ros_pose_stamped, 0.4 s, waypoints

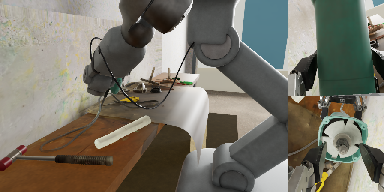R 349 -52 294, 14 58 -80, 90 27 35, 47. L 365 6 201, 21 -98 -4, -94 -19 -30, 65. Camera -55 929 325, 31 -92 -25, -95 -32 0
right_pose: {position: {x: 0.3485, y: -0.0518, z: 0.2942}, orientation: {x: -0.526, y: -0.790, z: -0.294, w: 0.109}}
right_gripper: {position: 0.0472}
left_pose: {position: {x: 0.3649, y: 0.0057, z: 0.2012}, orientation: {x: 0.488, y: -0.533, z: 0.597, w: 0.349}}
left_gripper: {position: 0.0648}

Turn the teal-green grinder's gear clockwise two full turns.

right_pose: {position: {x: 0.3485, y: -0.0530, z: 0.2941}, orientation: {x: -0.128, y: -0.942, z: -0.308, w: -0.026}}
right_gripper: {position: 0.0485}
left_pose: {position: {x: 0.3649, y: 0.0057, z: 0.2011}, orientation: {x: 0.487, y: -0.532, z: 0.597, w: 0.349}}
left_gripper: {position: 0.0242}
